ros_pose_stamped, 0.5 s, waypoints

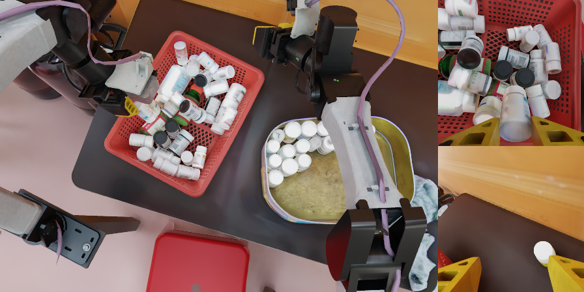R 559 74 110, 44 75 -49, 68 -64 -36, 52. L 291 235 145, -8 -55 -83, -98 -9 16, 23. Camera 164 8 768, 19 8 -98, 44 -90 1
right_pose: {position: {x: 0.5592, y: 0.0741, z: 0.1105}, orientation: {x: -0.823, y: -0.262, z: -0.374, w: 0.337}}
right_gripper: {position: 0.0520}
left_pose: {position: {x: 0.2908, y: 0.2353, z: 0.1453}, orientation: {x: 0.723, y: -0.628, z: 0.155, w: 0.243}}
left_gripper: {position: 0.0231}

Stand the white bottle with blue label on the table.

right_pose: {position: {x: 0.4998, y: 0.0660, z: 0.1553}, orientation: {x: -0.863, y: -0.104, z: -0.243, w: 0.430}}
right_gripper: {position: 0.0597}
left_pose: {position: {x: 0.3115, y: 0.2036, z: 0.1699}, orientation: {x: 0.757, y: -0.472, z: 0.323, w: 0.316}}
left_gripper: {position: 0.0185}
